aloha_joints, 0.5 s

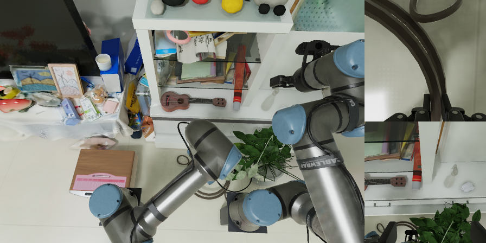R joints -73 -54 -112 -79 83 16, 371 -339 848, 47 -1 -88, -2 -100 0, 87. L joints -140 -163 -101 2 82 -50, 247 -278 86, 0 -21 -98, 0 -98 21, 16. Camera -87 2 1426, 47 2 -88, 4 -100 0
[-2.436, -2.848, -1.766, 0.032, 1.429, -0.867, 0.19, -1.278, -0.944, -1.946, -1.373, 1.444, 0.278, 1.00]

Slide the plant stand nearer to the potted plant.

[-2.468, -2.857, -1.701, -0.019, 1.432, -0.899, 0.00, -1.278, -0.944, -1.946, -1.373, 1.444, 0.278, 1.00]
